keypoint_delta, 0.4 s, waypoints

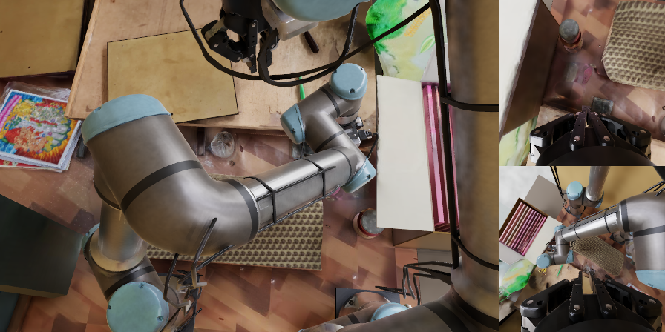R -6 403 290, 0 100 -1, -89 0 -45, 18. L 208 929 394, 10 99 2, -98 11 -18, 4. Camera 976, -4 95 32, 100 4 0

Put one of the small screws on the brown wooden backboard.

R500500500496500498504500502 L328489588503500502493501506
